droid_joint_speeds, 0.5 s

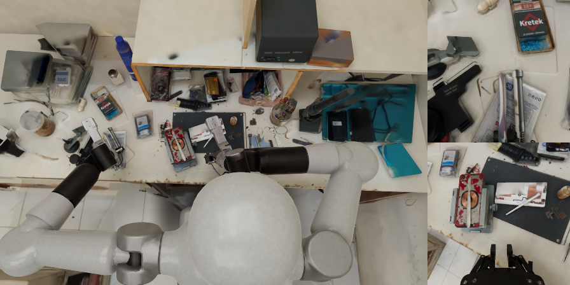R joints 81 26 -89 -120 143 15 -75, 332 60 167, 37 31 -88, 42 -89 -14, 19. L joints -21 84 50 -104 -129 17 49, 360 481 22, 32 22 -92, 57 -82 0, 17. Camera 54 47 1168, 31 1 -95, 4 -100 0

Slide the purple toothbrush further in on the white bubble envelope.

[0.00, 0.00, 0.00, 0.00, 0.00, 0.00, 0.00, 0.70, -0.01, 0.00, 0.00, 0.01, -0.01, 0.01, 0.00, 0.54]
